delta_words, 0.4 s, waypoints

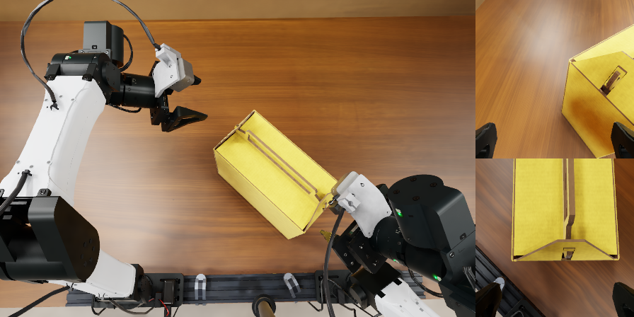R 178 532 67, -35 86 37, 71 -2 71, 80. L -78 556 305, 85 50 15, 18 -2 -98, 80. Camera 791, 0 95 31, 100 0 0

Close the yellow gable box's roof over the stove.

R right 1 up 8 near 2 tipnear 1 open 1 L right 0 tipaway 0 open 1
